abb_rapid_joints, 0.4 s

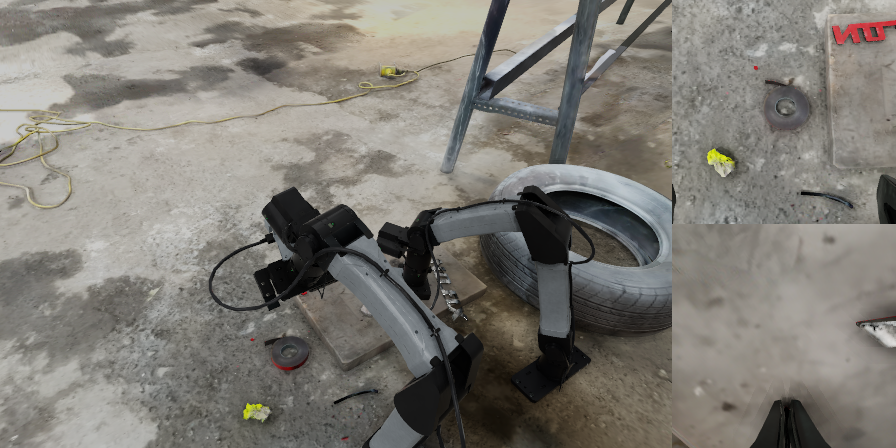R joints 30 108 77 -57 -1 -30, 302 -54 44, 2 3 -100, 86 -51 0, 5. L joints 12 77 101 -84 6 11, 277 268 309, 50 0 -86, -2 -100 -1, 98. Camera -250 505 916, 66 -41 -63, -53 -85 0
T_ROB_R: MoveAbsJ [29.8,108.1,76.7,-57.0,-1.0,-29.7], vmax, fine, tool0;
T_ROB_R: g_MoveTo 4.7;
T_ROB_L: MoveAbsJ [11.9,77.1,100.9,-84.2,6.0,11.0], vmax, fine, tool0;
T_ROB_L: g_MoveTo 98.2;

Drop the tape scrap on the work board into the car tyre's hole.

T_ROB_R: MoveAbsJ [29.4,108.2,80.5,-62.5,-0.2,-29.6], vmax, fine, tool0;
T_ROB_R: g_MoveTo 0.0;
